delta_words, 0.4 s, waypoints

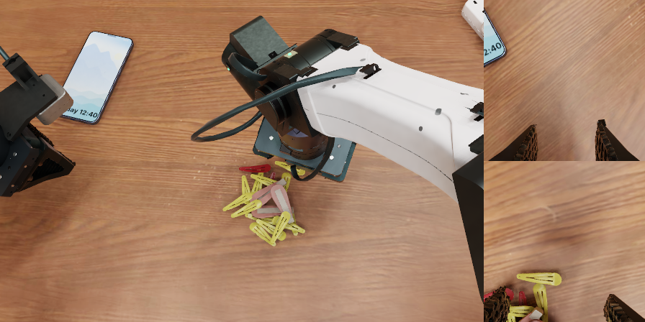R 49 637 323, 9 96 25, 93 1 -37, 64. L -265 596 302, 39 88 28, 69 -8 -72, 37. Camera 699, -5 90 44, 100 6 0

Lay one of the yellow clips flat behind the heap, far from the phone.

R left 22 down 9 away 14 tipnear 8 cw 4 tipleft 6 open 1 L left 5 down 1 away 14 tipnear 2 cw 9 tipleft 7 close 1
